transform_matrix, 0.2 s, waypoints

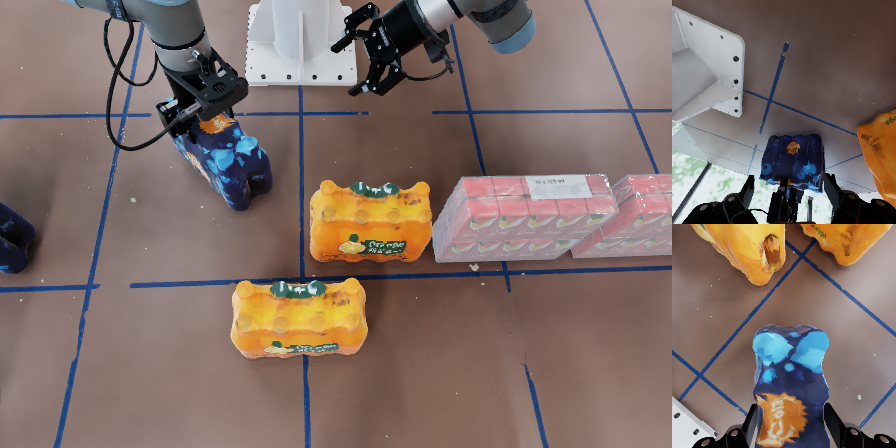R 352 -169 148, 0 1 -100, 64 -77 -1, 81. L 275 70 200, 7 -74 -67, 93 29 -23, 88. Camera 852 -4 791, -42 7 -90, 6 100 5
right matrix: 0.770 0.638 0.000 0.352 0.638 -0.770 0.010 -0.169 0.006 -0.007 -1.000 0.148; gripper: 0.081
left matrix: -0.365 0.928 0.071 0.275 0.604 0.294 -0.741 0.070 -0.709 -0.227 -0.668 0.200; gripper: 0.088

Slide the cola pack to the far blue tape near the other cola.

right matrix: 0.701 0.713 0.003 0.371 0.713 -0.701 0.002 -0.196 0.003 0.001 -1.000 0.148; gripper: 0.066
left matrix: -0.365 0.928 0.072 0.275 0.604 0.295 -0.740 0.070 -0.709 -0.227 -0.668 0.200
